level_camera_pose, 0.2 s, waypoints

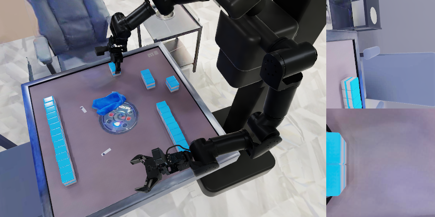R -299 1088 1059, -23 97 -11, -42 1 91, 73. L -132 935 322, -94 23 -23, -23 2 97, 107. Camera 1116, 0 82 57, 100 0 0
R425772515477597489458501591073 L467734330406523477477502597107

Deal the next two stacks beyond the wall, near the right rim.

R425772515477597488458501591056
